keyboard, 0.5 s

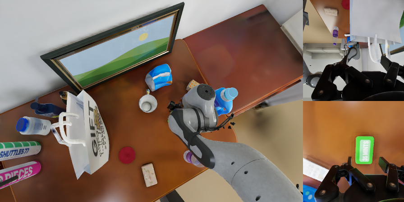R 243 864 120, -4 99 -9, -89 0 45, 75. L -254 459 -139, 74 56 38, -46 0 89, 88. Camera 904, 11 97 21, 99 -12 0

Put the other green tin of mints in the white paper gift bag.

R> f12 s1
